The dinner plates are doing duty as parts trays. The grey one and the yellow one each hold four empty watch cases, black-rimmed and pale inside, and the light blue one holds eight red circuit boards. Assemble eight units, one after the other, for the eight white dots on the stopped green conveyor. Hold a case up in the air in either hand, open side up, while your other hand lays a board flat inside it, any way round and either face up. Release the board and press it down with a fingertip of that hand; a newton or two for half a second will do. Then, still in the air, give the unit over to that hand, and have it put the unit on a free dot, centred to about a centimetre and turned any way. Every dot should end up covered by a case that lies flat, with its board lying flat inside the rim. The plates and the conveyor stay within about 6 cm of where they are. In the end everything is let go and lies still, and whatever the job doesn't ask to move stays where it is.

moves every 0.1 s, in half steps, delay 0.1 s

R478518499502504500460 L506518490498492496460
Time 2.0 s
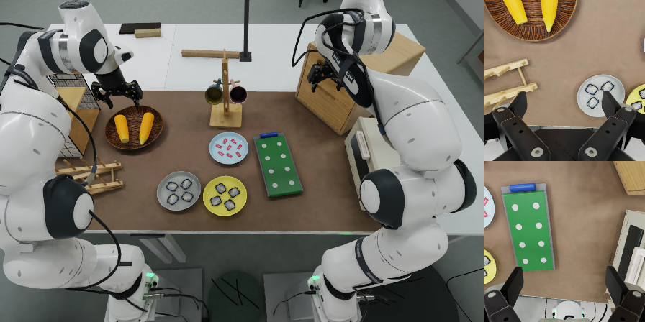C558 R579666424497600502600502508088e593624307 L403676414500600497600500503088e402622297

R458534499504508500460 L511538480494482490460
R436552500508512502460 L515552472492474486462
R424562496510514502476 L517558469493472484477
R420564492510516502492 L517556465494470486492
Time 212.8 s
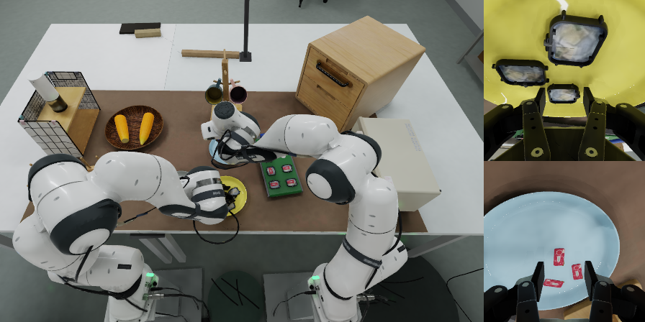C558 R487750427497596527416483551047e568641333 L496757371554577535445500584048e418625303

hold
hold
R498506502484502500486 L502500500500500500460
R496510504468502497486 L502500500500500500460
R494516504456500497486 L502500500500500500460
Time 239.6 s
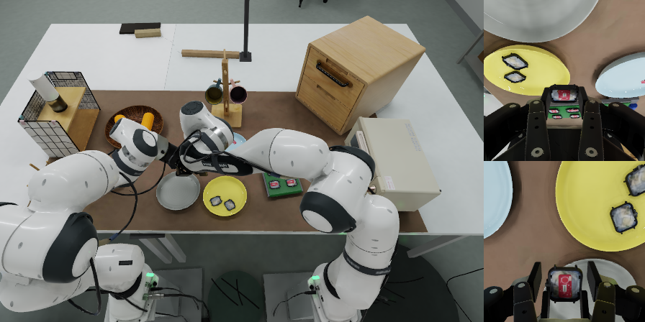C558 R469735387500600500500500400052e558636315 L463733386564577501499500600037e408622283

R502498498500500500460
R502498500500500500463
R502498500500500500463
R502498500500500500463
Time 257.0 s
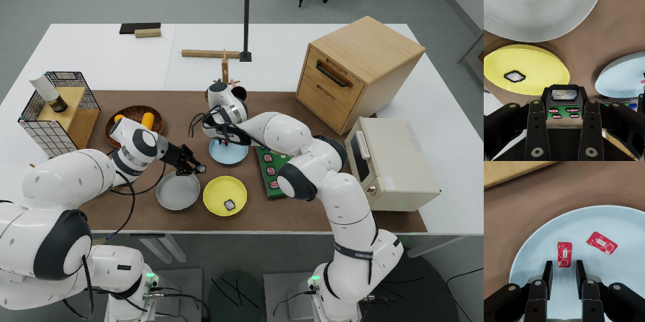C558 R486759437499600500593500464021e554660343 L463733386565576501499500600037e406622284

R508508494500500498488
R508506494500500498488 L500502496
R508506494500500498488 L500502496
R508506494 L500504496
R508506494 L500502496
R508506494
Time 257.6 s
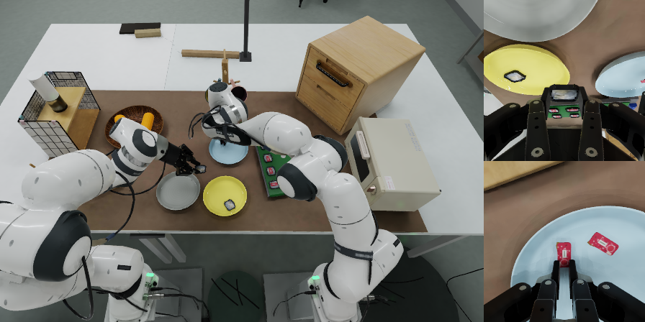C558 R485759437499600500593501464013e554660343 L463733386565576501499500600037e405622284

R508506494
R508506494
R508506494
R508488494500496498490
R508470492500494498490
R506438486500478498490
R507408478500462498490
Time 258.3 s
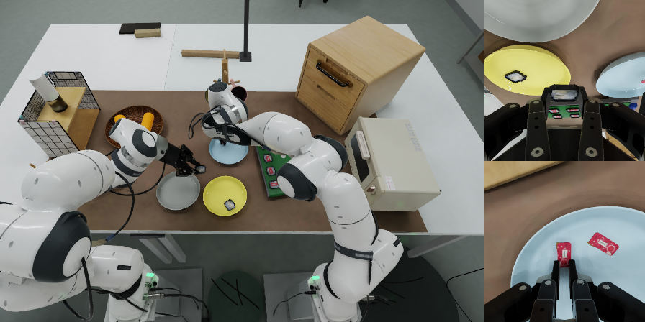C558 R485759437499600500594501465013e554660342 L463733385564576501499500600037e405622283

R505382460500452498490
R508368442498446496490
R512372424498444494490
R515382412498442494490
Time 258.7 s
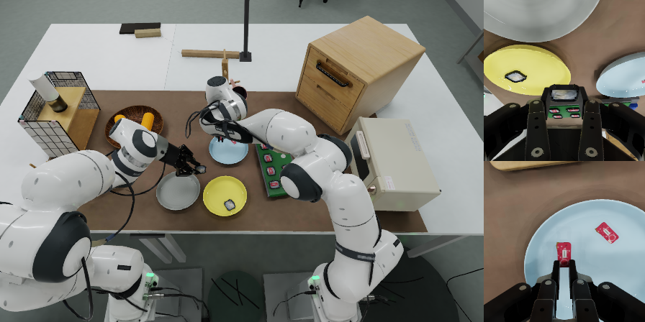C558 R482748433497600500599503487013e556655339 L463733385564576501499500600037e405622283

R515398402500442494490
R517408394500442494490
R523432419500412492490
R528450445502382494490
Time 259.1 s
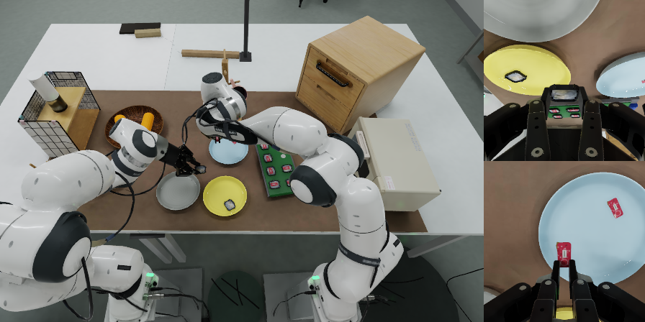C558 R480736422497600500599503517013e559646333 L463733385564576501499500600037e405622283

R533466471502358494490
R532474487502348496490
R521466469504376496490
R510452444504404498490
